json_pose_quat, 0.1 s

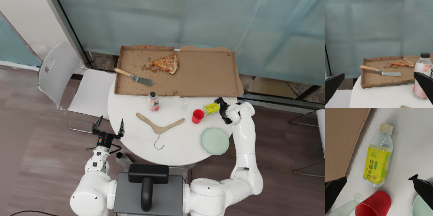R 510 -375 128, 45 17 -88, -73 -50 -47, 108. L 369 243 224, 99 -12 -3, -12 -99 -3, 108. Camera -9 -35 1226, 42 1 -91, 5 -100 2
{"right": {"position": [0.510, -0.375, 0.128], "rotation": [0.187, -0.851, 0.463, -0.165], "gripper": 0.108}, "left": {"position": [0.369, 0.243, 0.224], "rotation": [0.033, 0.717, -0.053, 0.695], "gripper": 0.108}}

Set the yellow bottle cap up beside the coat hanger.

{"right": {"position": [0.536, -0.374, 0.118], "rotation": [0.130, -0.826, 0.528, -0.150]}}
